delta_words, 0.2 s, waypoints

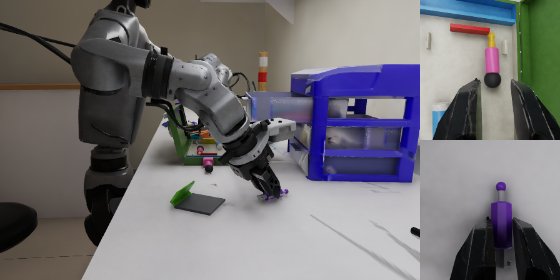R 102 194 489, 51 82 27, 47 0 -88, 14. L -12 144 782, -25 76 -60, -95 -30 1, 21. Camera 208, 0 21 98, 100 0 0

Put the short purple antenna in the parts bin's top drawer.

R right 0 close 14 L left 3 down 2 tipleft 1 close 1
